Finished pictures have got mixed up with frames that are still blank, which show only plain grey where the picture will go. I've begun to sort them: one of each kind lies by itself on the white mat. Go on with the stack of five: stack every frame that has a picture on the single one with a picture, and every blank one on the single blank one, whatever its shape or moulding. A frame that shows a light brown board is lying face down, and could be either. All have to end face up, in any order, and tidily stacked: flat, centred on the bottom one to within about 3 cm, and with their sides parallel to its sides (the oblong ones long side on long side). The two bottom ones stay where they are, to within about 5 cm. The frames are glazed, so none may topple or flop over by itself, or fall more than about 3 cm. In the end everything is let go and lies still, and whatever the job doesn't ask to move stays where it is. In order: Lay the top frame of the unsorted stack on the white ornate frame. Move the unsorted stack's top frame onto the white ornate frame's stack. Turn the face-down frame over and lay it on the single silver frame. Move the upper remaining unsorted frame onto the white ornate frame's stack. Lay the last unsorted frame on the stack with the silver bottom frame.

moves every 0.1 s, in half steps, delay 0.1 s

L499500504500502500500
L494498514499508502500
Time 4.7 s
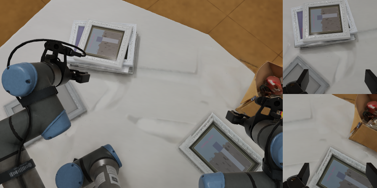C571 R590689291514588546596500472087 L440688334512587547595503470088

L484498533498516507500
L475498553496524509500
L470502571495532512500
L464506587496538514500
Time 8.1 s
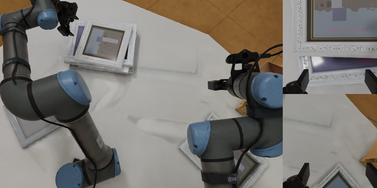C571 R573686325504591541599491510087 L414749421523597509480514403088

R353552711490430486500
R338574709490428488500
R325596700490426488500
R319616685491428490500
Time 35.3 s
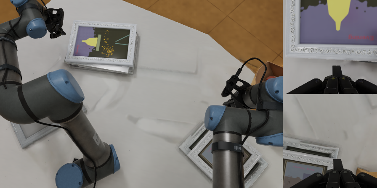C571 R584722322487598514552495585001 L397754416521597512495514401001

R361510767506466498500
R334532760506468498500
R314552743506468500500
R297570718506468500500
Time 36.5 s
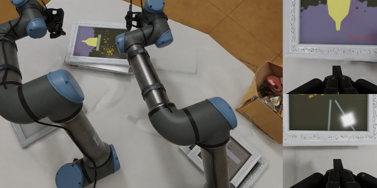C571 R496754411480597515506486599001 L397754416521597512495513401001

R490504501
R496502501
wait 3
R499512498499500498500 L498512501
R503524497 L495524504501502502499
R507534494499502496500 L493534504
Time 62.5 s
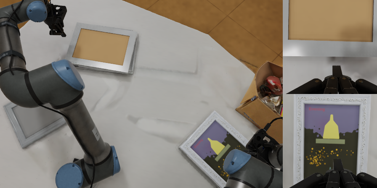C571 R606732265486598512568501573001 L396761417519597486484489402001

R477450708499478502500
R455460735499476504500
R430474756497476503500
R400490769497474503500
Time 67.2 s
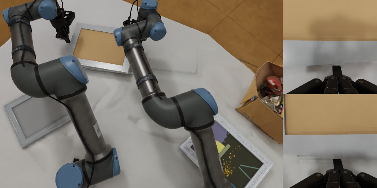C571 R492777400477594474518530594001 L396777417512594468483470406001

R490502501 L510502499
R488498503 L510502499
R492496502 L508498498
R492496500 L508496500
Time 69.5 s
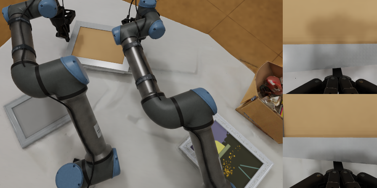C571 R491774400478594474518530594001 L397774417512594468483470406001

R485492500 L512494499
R485490500 L513494501
R485490500 L513494501
R496466485509500502500 L520472484509500495499
R504442470517500501500 L528450467517500495499
R511428457527500499500 L535434455525500493500
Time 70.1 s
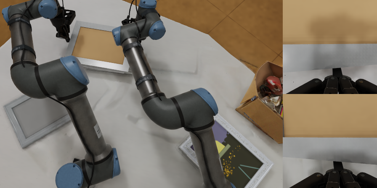C571 R492772398478595476518528594001 L398772416512595470483473405001

R509432458529498498500 L532436460525502493499
R506450463526500497500 L530456467525502493500
R502464470522500498500 L524470475523502494499
R499476475522500498500 L521480480521502494500
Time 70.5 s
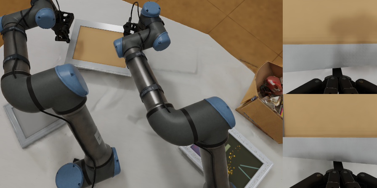C571 R496763391481598492519512597001 L402763409515598485481488402001

R500476477520500498500 L522480481519502495500
R500476477522500498500 L522482481519502495499
R500478477522502498500 L521484480521502494499
R501480475526500497500 L521486480523502494500
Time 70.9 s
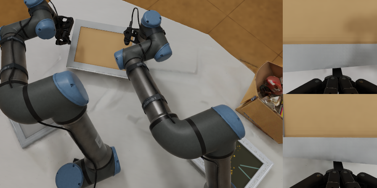C571 R499760386484599506520497598001 L405760405518598499480503402001

R500480477522500498500 L521486480521502494499
R500480477522500498500 L522486481521502494499
R500480477522502498500 L519484480521504494499
R501478475526500497500 L521484480523504494499
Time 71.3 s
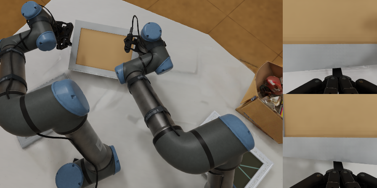C571 R501758381487597519521484596001 L408758402520597513480517404001

R500480477522500498500 L520486482521504492500
R500480477522500498500 L520486482521502492500
R502480477522502498500 L519486480523502494499
R501478475524500497500 L521484480523502494499
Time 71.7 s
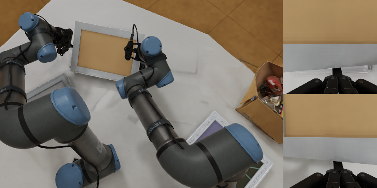C571 R503756377490594533521470593001 L410756398524594525479530407001

R503478474524500497500 L521484480523502494500
R501480475524500497500 L521484480523504494499
R501480475524500497500 L521484480523504494499
R501482475524500497500 L521486480523504494499
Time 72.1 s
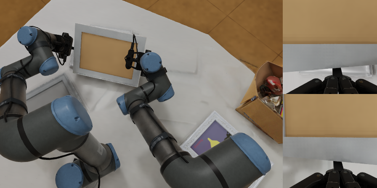C571 R505755373493589544521458588001 L412755395527589537479542412001

R503482474524500497500 L521486480523502492499
R503482474524502495500 L521488478521502494500
R504484476524500495500 L521488480523502494500
R503486474524500495500 L521490478523502494500
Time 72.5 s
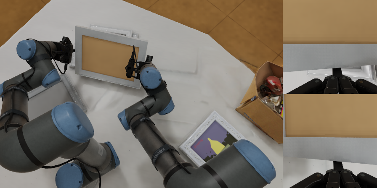C571 R507753368497582557520445581001 L415753391530582548480555419001

R504488476522500498500 L521492478523502492500
R503488474522500498500 L519492478521504492499
R503490474524500495500 L521494478523504494500
R503490474524500495500 L519496478523502494500
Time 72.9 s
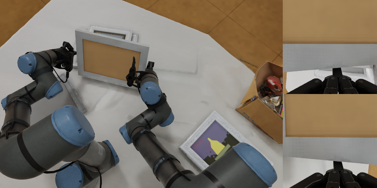C571 R510752363500574567519434573001 L417752387534574559481566427001

R506492476524500495500 L521496478523502494499
R506494476524500495500 L521498478523502492500
R505496474522500496500 L521498478521502494499
R503498474522500496500 L518500476523502494500
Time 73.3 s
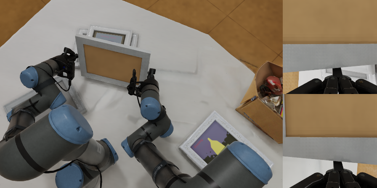C571 R512752359503563577517423562001 L420752383537563568483577438001

R505500474522498496500 L520500476523502492499
R506500476522498496500 L520502476523502492500
R506500476522500496500 L521500478521502492500
R504500476520500497500 L517502479519502495499
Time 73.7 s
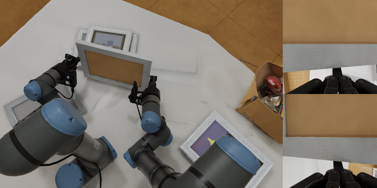C571 R515752353506551586514414550001 L423752379539550577486586451001

R502500477519500495500 L517502479519502493500
R501498483513498496500 L514500484515502494500
R500500485513498496500 L515500486513502494499
R500500485512498499500 L513500488512502497500
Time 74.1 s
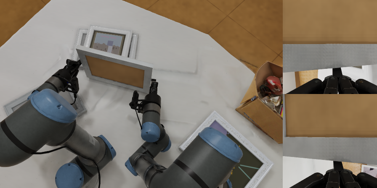C571 R516752350508543590512410542001 L425753376541542581489590459001

R500502485513500496500 L513502486513502496499
R499500488512500497500 L513500486511502495500
R499500488510498497500 L511500487511502495499
R499500488508498500500 L511498489509502495499
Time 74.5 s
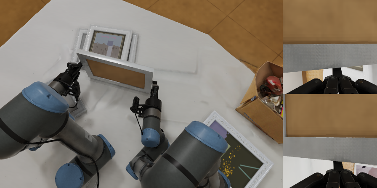C571 R518753348509535593510407534001 L426753374542535584490593466001

R495502491506498500500 L510502491508502498500
R496506495506500498500 L509504493
R495506495 L507506494504502499499
R495506495504498499500 L507504496
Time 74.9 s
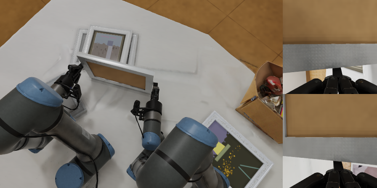C571 R519754346510531595508405530001 L427754372543532585491595469001

R493504496 L507504496505502496499
R495504497 L507502496
R493502498502498501500 L507502494
R494504500 L505500496
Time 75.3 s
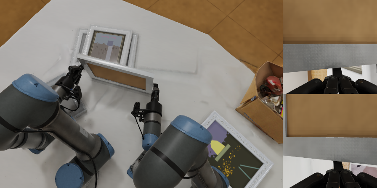C571 R519755345510530595508405529001 L427755372543529585492595471001

R492504500 L505502496
R492504500 L506502498
R492504500 L506502498
R492504500 L504502499
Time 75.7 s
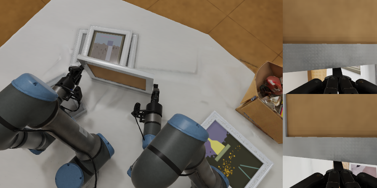C571 R519756345510529595508405529001 L427756372543529585492595471001

R492504500 L504504499
R492502500 L504504499
R492504500 L506502498
R492504500 L504502499
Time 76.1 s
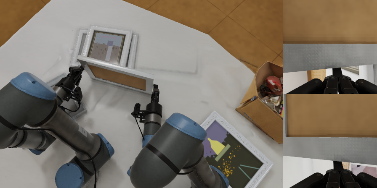C571 R519757345510529595508405529001 L427757372543529585492595471001

R492504500 L504500499
R492500500 L504502499
R492500500 L506498498
R492498500 L506498498
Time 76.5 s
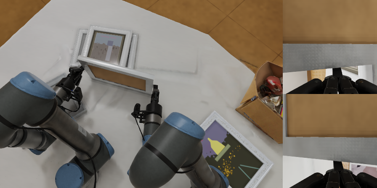C571 R519758345510529595508405529001 L427758371543529585492595471001

R492498500 L506496498
R492498502 L504496499
R492498502 L504498499
R492498502 L506496498
R492498502 L506496498
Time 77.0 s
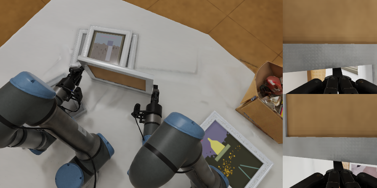C571 R519758345510529595508405529001 L427758371543529585492595471001

R492498502 L506496498
R494496500496498501500 L504494499498500501499
R494494500492498502500 L502492499494500502499
R494496500491498505500 L504496499493502504499
R496500501491500505500 L504500499491502505499
R498502501495500504500 L504504499494502502499
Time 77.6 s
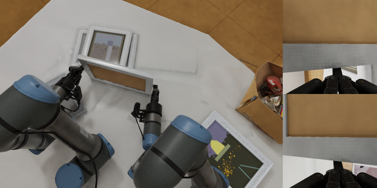C571 R518757344509533594509406533000 L427757371543533584491594467001

R501500502 L502500499
R501502502 L500502500500500500499
R502502501500500500500 L498502501
R500502500490500503500 L498502501493500504499
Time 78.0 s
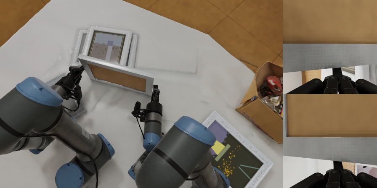C571 R519758345508535593510407534000 L427758371543535583490593465001

R501500502483498505500 L498502501483502505499
R500498500477498508500 L498498501477504506499
R501498502479496508500 L498498501477504506499
R500498500480494512500 L498498501478506504499
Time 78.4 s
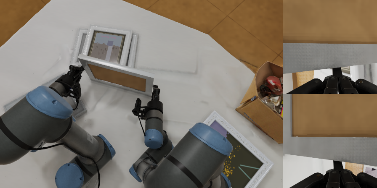C571 R519759344506547588513412546000 L427759371543546577487588454001

R501498502479490514500 L498498501478510502500
R501498502480488516500 L500496500475512501499
R501496502480488516500 L500496500475514501499
R501498502481488516500 L500498500475512499499
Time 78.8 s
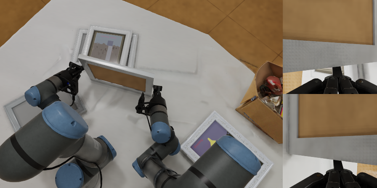C571 R518759344495558581516420558000 L427759371548558566484580442001

R500496500481488516500 L498498501477512498500
R501496502481490516500 L500498500476512496499
R501496502480490518500 L500496500476512496499
R501496502480490518500 L500498500474512497499
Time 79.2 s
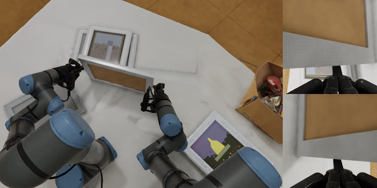C571 R518759344485566574519429567000 L427759371553565554481571433001

R501498502481490520500 L498498501474510497499
R500496500482490517500 L498500501474510497500
R501496502483490519500 L500500500474510495500
R500496500476492519500 L500500500468508498499
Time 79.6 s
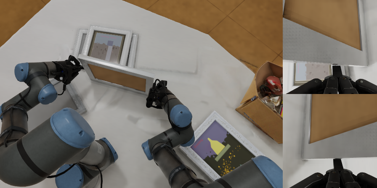C571 R518760344472572564522440577000 L427759371558571539478560423001

R501498502468496519500 L499500498463506502499
R500498500461498515500 L498500499459502509499
R500496500460500513500 L498500499460502511500
R500494500460500513500 L498498499460500513500
